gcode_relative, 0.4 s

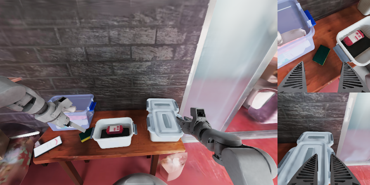R 367 -240 213, 86 1 -51, 1 -100 0, 40. L 350 394 158, 37 -18 -91, -44 -90 0, 119. Base. Camera -113 24 703, 84 -1 -54, -1 -100 1

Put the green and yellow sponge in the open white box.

T1 G91 G1 X0.0 Y0.0 Z0.0 A0.0 B0.0 C0.0 S39.2
M100 (base) 20.4 -1.8 0.0
